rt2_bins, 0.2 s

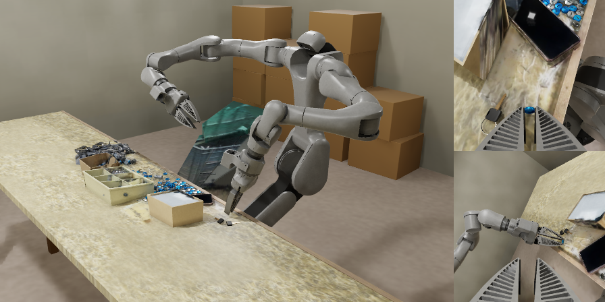R 475 7 272, -27 89 -37, 50 -19 -84, 23. L 431 260 25, 25 -29 -93, -77 -64 -1, 15. Camera 961 1686 797, -32 -88 -34, -94 34 0

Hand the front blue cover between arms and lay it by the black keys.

0 128 128 128 128 128 128 204 128 127 126 128 128 128 229
